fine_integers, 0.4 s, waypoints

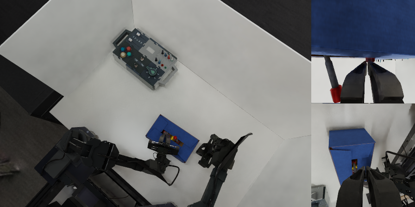R 338 -192 218, -33 26 -91, -94 -14 30, 0. L 317 -24 132, 74 36 -56, -43 90 2, 0. Camera 205 -39 1269, 17 13 -98, 64 -77 1
33825,-19159,21832,22572,-20399,-6641,0,31750,-2367,13210,-4678,21315,2714,0

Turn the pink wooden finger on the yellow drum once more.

33827,-19161,21832,22570,-20401,-6641,0,31762,-1469,12785,-4877,21248,2655,0
